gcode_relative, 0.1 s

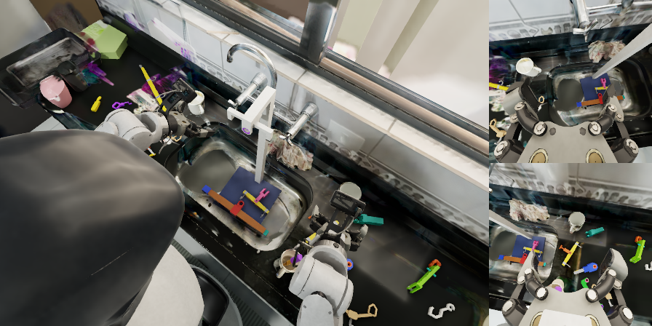R 457 -247 222, 82 10 -57, 15 -99 4, 121. L 459 249 229, 81 -10 -58, -13 -99 0, 121. Camera 149 -174 931, 35 28 -89, 62 -78 0

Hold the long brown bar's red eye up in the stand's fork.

T1 G91 G1 X-0.4 Y3.9 Z1.0 A-0.6 B3.9 C0.2 S110.4
